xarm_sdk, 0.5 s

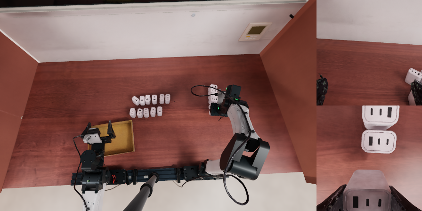R 316 -355 89, 24 -3 -97, -12 -99 0, 43. L 243 253 187, 99 5 -10, 5 -100 2, 93. Camera 49 -18 915, 36 -2 -93, -5 -100 0
right.set_servo_cartesian([316.5, -355.2, 89.1, -180.0, -14.0, -6.9])
right.set_gripper_position(393)
left.set_servo_cartesian([242.8, 253.0, 187.1, 169.6, -84.0, 13.4])
left.set_gripper_position(850)

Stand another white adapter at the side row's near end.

right.set_servo_cartesian([316.1, -359.8, 90.0, -180.1, -14.3, -7.3])
right.set_gripper_position(274)
left.set_servo_cartesian([242.8, 253.0, 187.4, 169.8, -84.1, 13.1])
